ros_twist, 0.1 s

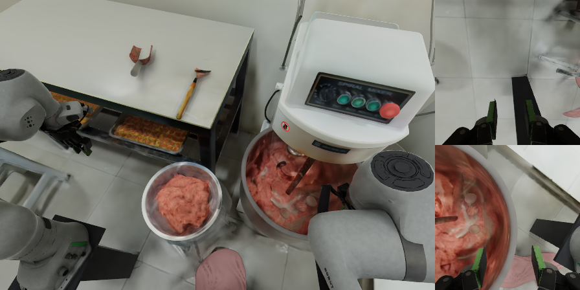R 255 -374 765, 10 -33 -94, -84 -53 10, 61. L 305 543 669, -4 -2 -100, -3 -100 2, 38. Camera 40 -43 1353, 51 12 -85, 24 -97 0

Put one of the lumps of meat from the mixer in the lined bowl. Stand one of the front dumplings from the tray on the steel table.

right_twist: {linear: {x: 0.025, y: 0.071, z: -0.125}, angular: {x: 0.10, y: 0.04, z: -0.37}}
right_gripper: {position: 0.060}
left_twist: {linear: {x: 0.024, y: -0.023, z: -0.103}, angular: {x: 0.05, y: -0.02, z: -0.01}}
left_gripper: {position: 0.038}
